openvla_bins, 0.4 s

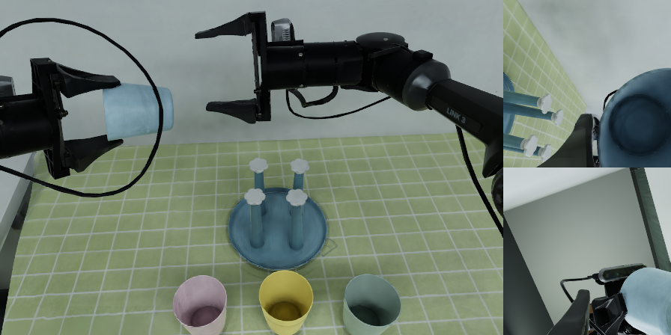R -55 -131 499, -99 4 11, 9 88 46, 89. L -183 -73 461, 70 -29 65, 15 -84 -53, 75. Camera 573, -4 -69 -72

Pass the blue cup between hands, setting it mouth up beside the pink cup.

153 121 136 129 135 134 228 126 161 130 130 109 180 178
